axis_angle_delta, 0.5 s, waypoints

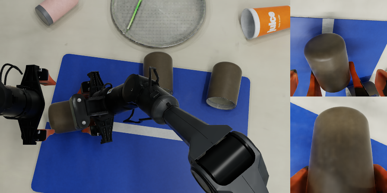R 304 141 56, -1 63 -78, 92 31 24, 75. L 285 208 129, 30 -25 -92, 95 9 28, 99. Camera -12 -42 993, 37 4 -93, 11 -99 0

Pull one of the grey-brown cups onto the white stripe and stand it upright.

right position: -0.2 0.7 3.2; rotation: -0.53 -0.69 0.49 18.4; gripper: 6.0
left position: 1.7 2.1 1.9; rotation: 0.36 -0.18 -0.92 21.5; gripper: 9.9
